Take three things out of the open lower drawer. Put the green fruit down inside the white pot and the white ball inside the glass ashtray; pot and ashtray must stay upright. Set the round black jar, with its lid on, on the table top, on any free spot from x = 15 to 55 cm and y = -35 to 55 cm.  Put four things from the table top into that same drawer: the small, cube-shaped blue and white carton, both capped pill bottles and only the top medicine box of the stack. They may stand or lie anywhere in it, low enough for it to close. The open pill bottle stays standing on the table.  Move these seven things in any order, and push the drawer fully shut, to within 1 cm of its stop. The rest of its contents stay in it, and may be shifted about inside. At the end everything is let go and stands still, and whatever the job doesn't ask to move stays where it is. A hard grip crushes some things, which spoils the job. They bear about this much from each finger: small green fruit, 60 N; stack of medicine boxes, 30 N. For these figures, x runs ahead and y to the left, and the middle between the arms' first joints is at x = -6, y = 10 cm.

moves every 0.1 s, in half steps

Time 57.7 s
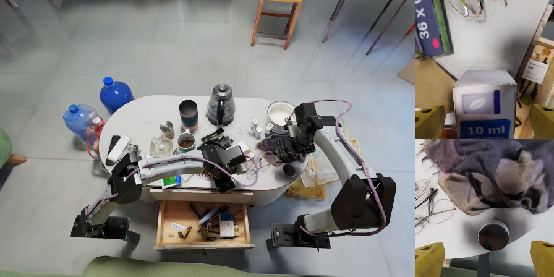C560 R578701345498599516599500515070 L514718323523597508535500406070

L500532502
L500530502
L500526502
L500520500
L498516500
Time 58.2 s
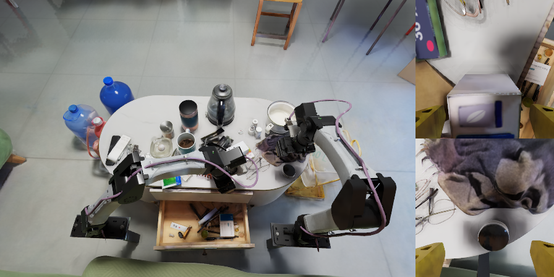C560 R578701345498599516599500515070 L514721324523597508535500406070

L496514500
L496514500
L496512500
L498510500
L500504500
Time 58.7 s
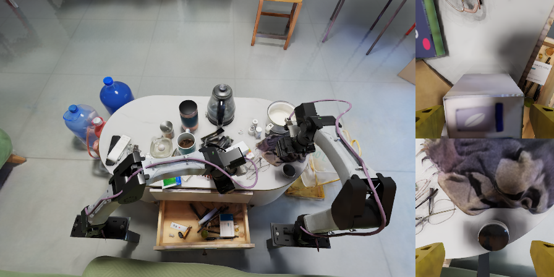C560 R578701345498599516599500515070 L514722323523597508534500406070

hold
hold
hold
L498500500500500500494
L498500500500500500494
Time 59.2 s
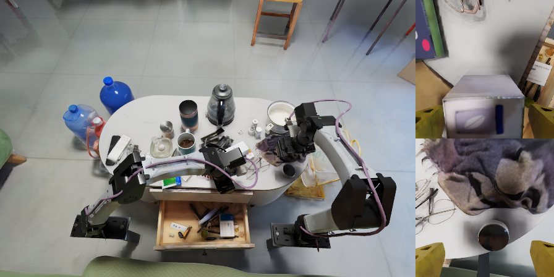C560 R578701345498599516599500515070 L514722323523597508534500406067

L498500500500500500489
L500498500500500500489
L502496500500500500489
L502496500500500500489
L500496500500500500489
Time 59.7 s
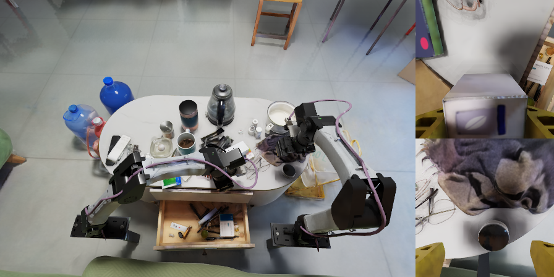C560 R578701345498599516599500515070 L514723323523597508534500406048

L500496502500500500489
L500496500500500500489
L502496500500500500494
L502496500500500500494
L500488500500500500494
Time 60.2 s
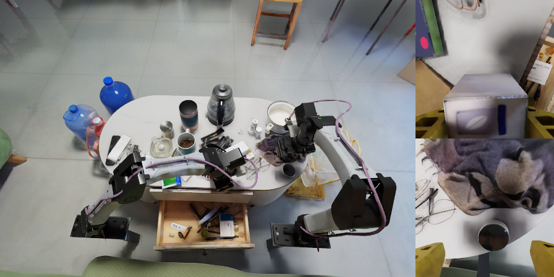C560 R578701345498599516599500515070 L514723323523597508534500406047

L502480502500500500504
L502472500
L502468498
L497456486500504500500
L494442476500508500500
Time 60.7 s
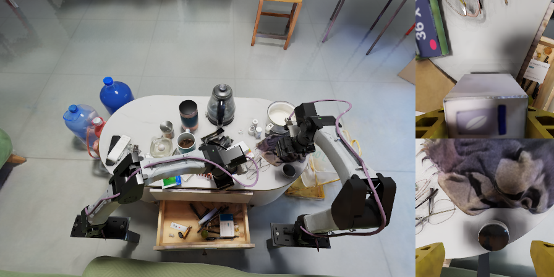C560 R578701345498599516599500515070 L514719323522597508534500406047

L483430461500514500500
L471420444500520496500
L452432436499522494500
L438448433501520494500
L434470437501518492500
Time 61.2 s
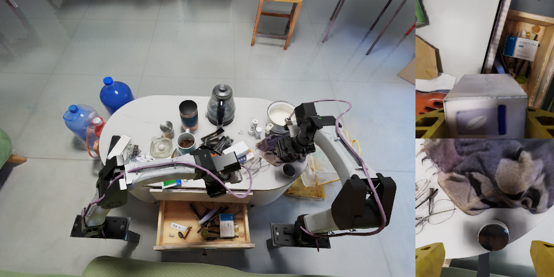C560 R578701345498599516599500515070 L505712313519598504523500403047

L443484443501518490500
L449490444501518488500
L453488446503518486500
L453492448503518484500
L454498450503518484500
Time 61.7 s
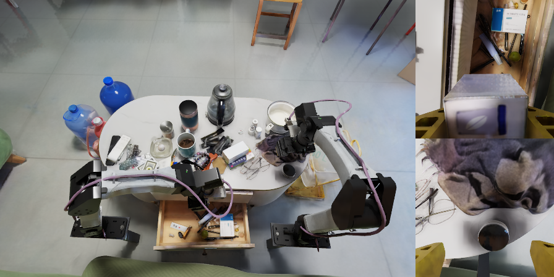C560 R578701345498599516599500515070 L490715301518598502513500401047

L454510456501516484500
L457520462501514486500
L459532469501510486500
L464540475501508486500
L471548484501506484500
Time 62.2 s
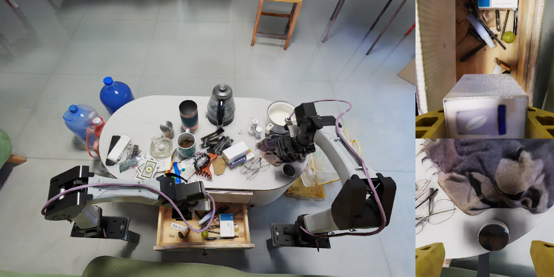C560 R578701345498599516599500515070 L476725294517598500506499400047

L479550490501506484500
L486554495502504482500
L488556499502502482500
L488558503502502482500
L488562503501502484500
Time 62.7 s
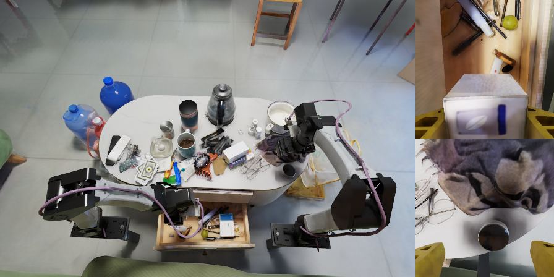C560 R578701345498599516599500515070 L468739292519598500503499400047

L486570505501500486500
L482576506501500488500
L480576506501500488500
L484572505501500488500
L489572507501500486500
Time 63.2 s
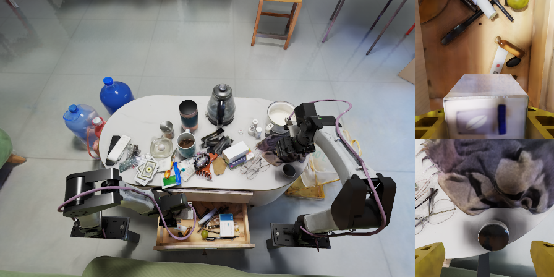C560 R578701345498599516599500515070 L461755293519598500503499400047

L491572507501500486500
L493574507501500486500
L497574506501500486500
L503572506503502484500
L508566505503502484500
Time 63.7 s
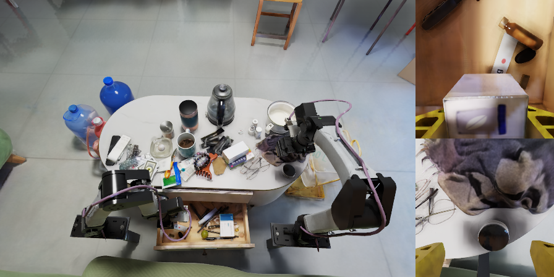C560 R578701345498599516599500515070 L455773293518598499503499400047

L512546505503500484500
L515534507501500486500
L519526506501500486500
L514526505501500488500
L508522501501500490500
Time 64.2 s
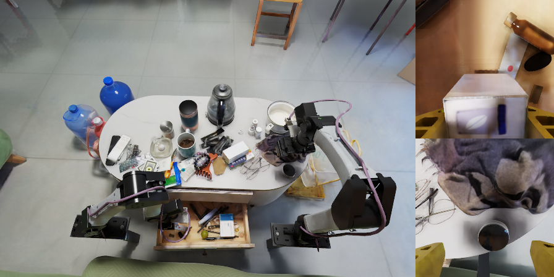C560 R578701345498599516599500515070 L455781293522598500503500400047

L506516501499500492500
L508512501499500492500
L508512501499500494500
L504514500
L500514500
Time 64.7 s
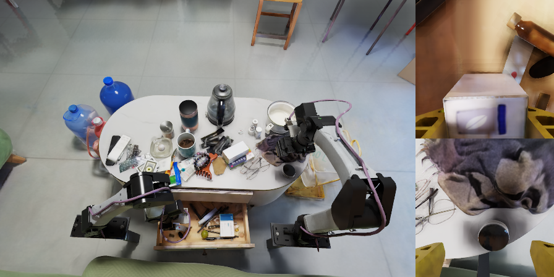C560 R578701345498599516599500515070 L456785294523597501503500400047

L500514500
L500508498
L500502500
hold
hold
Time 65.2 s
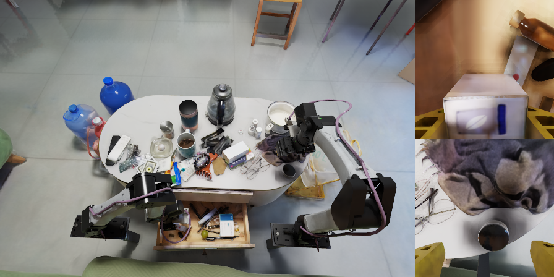C560 R578701345498599516599500515070 L456787294524597501503500400047

hold
L496500498
L496500498
L496500498
L496500498
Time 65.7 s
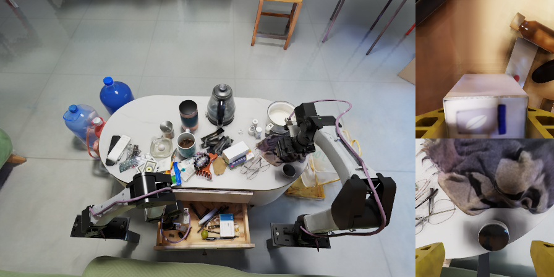C560 R578701345498599516599500515070 L457787294525597500503500400047

hold
hold
R488500521500504500467 L498498498500500500520
R477500540500506500467 L498498498500500500520
R463500563502510500482 L498490498500500500513
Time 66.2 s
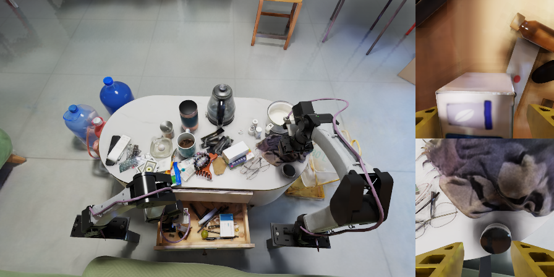C560 R577702348498599514599500514038 L457786294525597500503500400066

R456496574506512501500 L498482500
R456492578506516501500 L502474500
R459492580508518499500 L508466501
R459492582508518499500 L512458501
R458496578506518497500 L508456499
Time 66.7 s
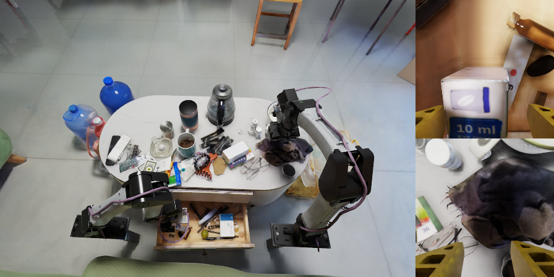C560 R568702363498599516600501507038 L456783293526597500503500400066

R462496571504518498500 L495440492
R465496565504518498500 L489422485
R474496548502516498500 L489424483
R475496542502514498500 L485422483500496502500
R475498542502512498500 L477424484500492504500
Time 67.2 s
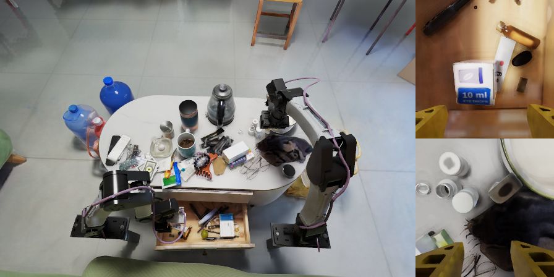C560 R561702375499598518600501499038 L454769291528596500502500400066

R474500544502512496500 L466416483499490506500
R481500532500508496500 L473438488501490506500
R481506532500508496500 L467440495501484506500
R483510534500508496500 L453440496501478508500
R477514542502508496500 L444426499503472508500
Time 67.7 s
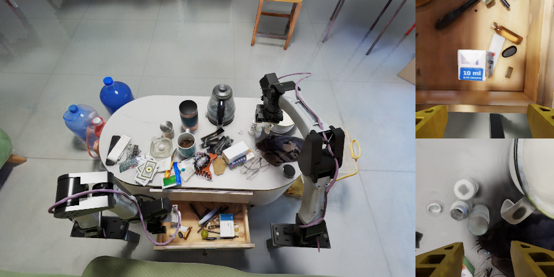C560 R557703383500598519600501494038 L450755289530595501509499400066

R481514532500506498500 L460442501503478506500
R482520528500506498500 L454446504503472508500
R482524530500506498500 L440448505503468512500
R481530536502506498500 L436436505503464510500
R481536536 L437428509504460506500
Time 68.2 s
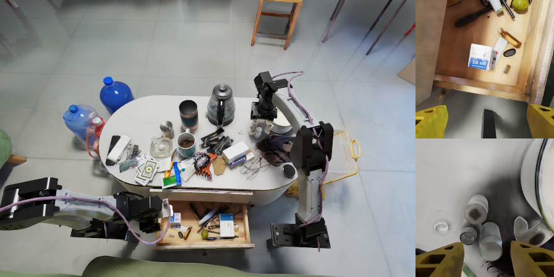C560 R554708388500598517600501492038 L446740290534594507524499403066

R482538530 L429430512503458510500
R485532531 L427436514503460512500
R488516525506502497500 L428436522503458512500
R492506521506502497500 L432430528503456510500
R493498515506500497500 L440436531505460508500
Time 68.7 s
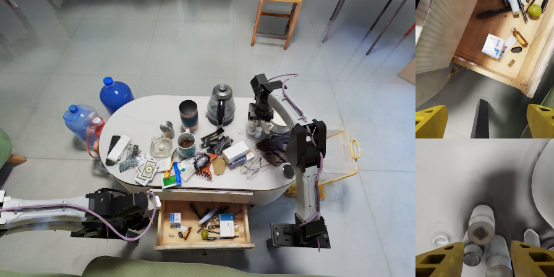C560 R553713391501599516600501491038 L437727293533593515545498411066

R493498515506500497500 L441438535504460506500
R495500510 L437440539504460506500
R495500510 L436438550506458505500
R495500510 L440436553506460501500
R497502506 L443442557506464501500
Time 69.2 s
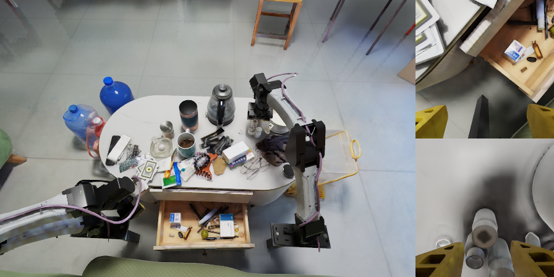C560 R552713392502598518600500491038 L428716302528593525568499427066

R498502504 L445446557506468501500
L451450558506474499500
L459450556506478497500
L475462538506490497500
L483466534504494498500
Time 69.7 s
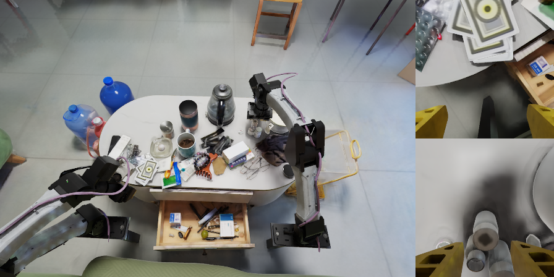C560 R552713392502598519600500491038 L418710314521592532583500444066

L487468531504494498500
L483464536506490496500
L489466533508492495500
L492468527508494495500
L496470524508496497500
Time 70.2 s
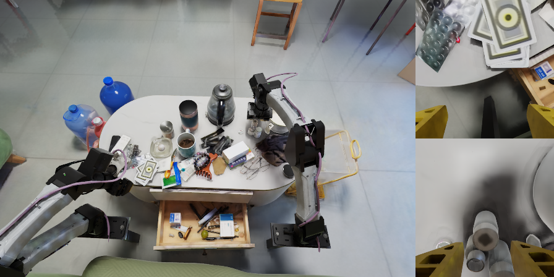C560 R552713392502598519600500491038 L415708319519593532587499451066

L496468524510496497500
L496468524510496495500
L496468526510494495500
L496470526510494495500
L500472524510496497500
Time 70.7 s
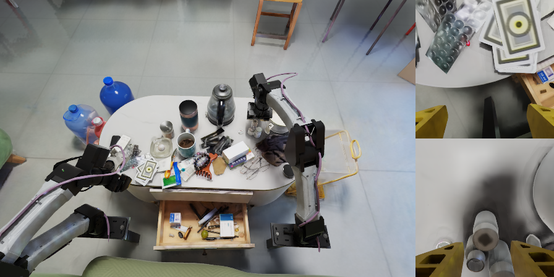C560 R552713392502598519600500491038 L413707321518593533589499455066

L502472518510498497500
L503472516512500497500
L503474514512500497500
L503474514510500497500
L503476514510500497500
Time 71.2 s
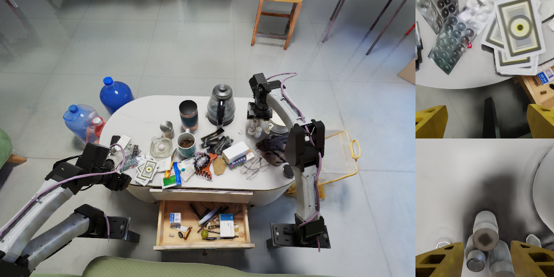C560 R552713392502598519600500491038 L413706322518592534589499455066

L503480512508500497500
L501488506506500497500
L500494502
L500496502
hold
